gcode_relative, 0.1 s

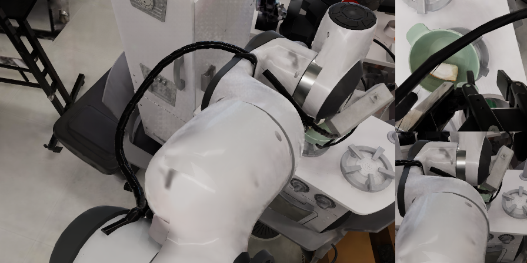R 613 -349 399, 6 -12 -99, -54 83 -13, 34. Camera 199 -70 1064, 51 -1 -86, -2 -100 0

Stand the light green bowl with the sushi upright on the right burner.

G4 P0
